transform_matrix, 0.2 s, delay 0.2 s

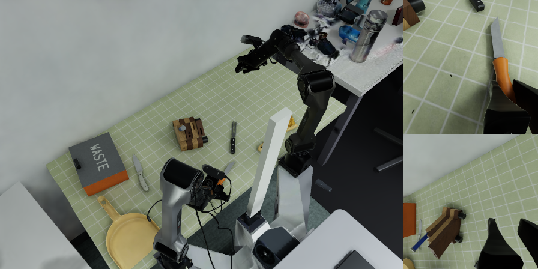R 371 -343 232, 50 29 -82, -23 -87 -45, 33. L 115 1 15, 24 -66 -71, -94 -35 0, 22. Camera -321 443 1147, 47 -39 -79, -64 -77 0
right matrix: 0.834 -0.229 0.501 0.371 -0.410 -0.865 0.288 -0.343 0.368 -0.446 -0.816 0.232; gripper: 0.033
left matrix: 0.249 -0.938 0.243 0.115 -0.662 -0.348 -0.664 0.001 0.707 0.004 -0.708 0.015; gripper: 0.022

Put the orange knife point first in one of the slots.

right matrix: 0.835 -0.227 0.502 0.371 -0.409 -0.866 0.288 -0.343 0.369 -0.446 -0.816 0.232
left matrix: 0.262 -0.931 0.254 0.119 -0.651 -0.365 -0.666 0.000 0.713 0.009 -0.701 0.042; gripper: 0.011
